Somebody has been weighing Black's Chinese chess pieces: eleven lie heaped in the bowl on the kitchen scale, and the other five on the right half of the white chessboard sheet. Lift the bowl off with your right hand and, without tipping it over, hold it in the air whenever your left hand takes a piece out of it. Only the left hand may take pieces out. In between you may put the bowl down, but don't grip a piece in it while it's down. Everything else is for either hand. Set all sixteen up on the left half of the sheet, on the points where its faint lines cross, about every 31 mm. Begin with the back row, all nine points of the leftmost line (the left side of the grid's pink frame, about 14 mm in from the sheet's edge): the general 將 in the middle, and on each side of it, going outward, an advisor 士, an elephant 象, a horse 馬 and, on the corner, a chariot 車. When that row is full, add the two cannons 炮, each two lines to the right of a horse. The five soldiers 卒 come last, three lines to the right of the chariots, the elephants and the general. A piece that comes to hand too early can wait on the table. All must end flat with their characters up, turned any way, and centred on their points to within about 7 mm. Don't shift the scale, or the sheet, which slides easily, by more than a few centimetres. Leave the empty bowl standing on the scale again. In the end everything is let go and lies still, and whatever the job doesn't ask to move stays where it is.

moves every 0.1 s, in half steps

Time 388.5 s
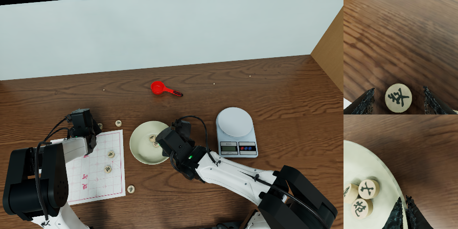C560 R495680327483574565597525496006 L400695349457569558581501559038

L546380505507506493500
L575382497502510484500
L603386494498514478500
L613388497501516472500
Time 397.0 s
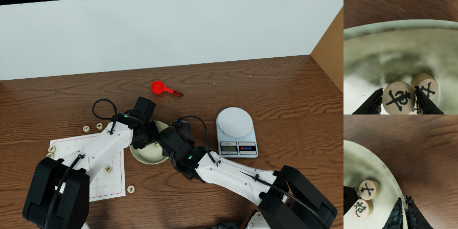C560 R495680327483574565597525496006 L473685329516596524590476536024

L493404507509502495500
L492374515511500495500
L473352527519502496500
L453348531522504496500
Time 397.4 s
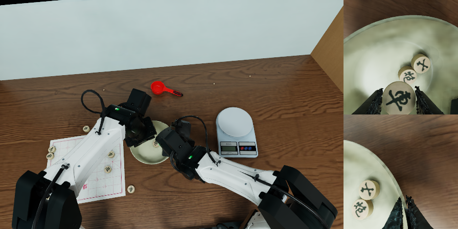C560 R495680327483574565597525496006 L469671327514596522590478537024

L431388529522504500500
L421428528522508502500
L417456522519510506500
L442470514514510505500
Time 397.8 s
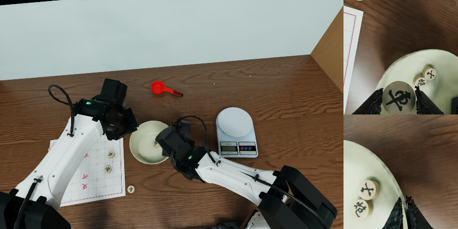C560 R495680327483574565597525496006 L456662330512595529590477536024

L443482508511510507500
L433490507511510509500
L415492508515510510500
L439488510513510507500
